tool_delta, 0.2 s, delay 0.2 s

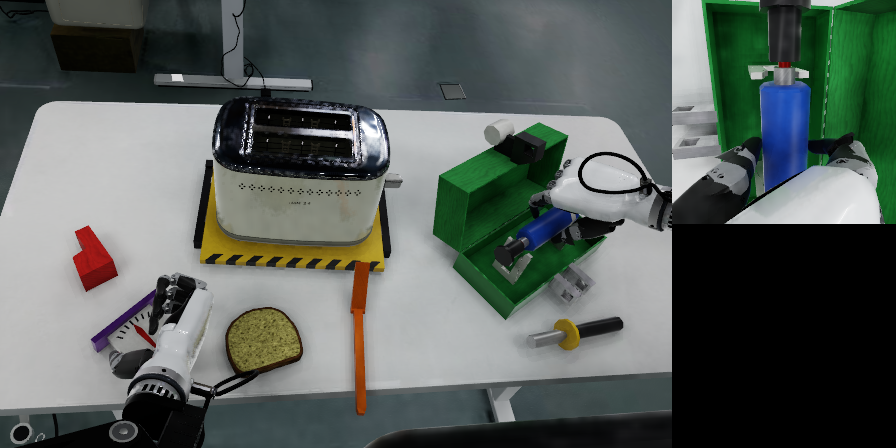R 389 602 519, -16 98 14, -60 -21 77, 34, tips 23 127 185, 26 179 204, 3 129 154, -17 138 147, -37 148 142. L -164 620 338, -68 51 52, 61 2 79, 81, tips -39 81 194, -42 193 201, -4 124 152, 14 136 145, 32 148 139. Camera 690, 9 77 63, 99 -12 0

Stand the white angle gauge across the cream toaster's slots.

R499497508501500500466t500500500i500500500 L500500500500500500504t500500500i500500500
